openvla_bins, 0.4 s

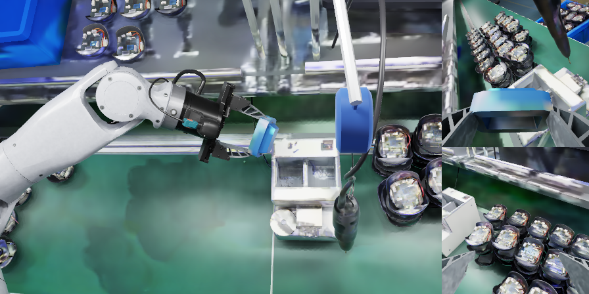R 457 113 569, -20 -52 83, 88 -47 -8, 82. L 72 -20 755, 93 26 26, -32 92 22, 58. Camera 966, -23 -31 -92

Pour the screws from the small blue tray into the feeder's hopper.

128 128 128 128 128 128 253 98 104 126 177 107 153 130
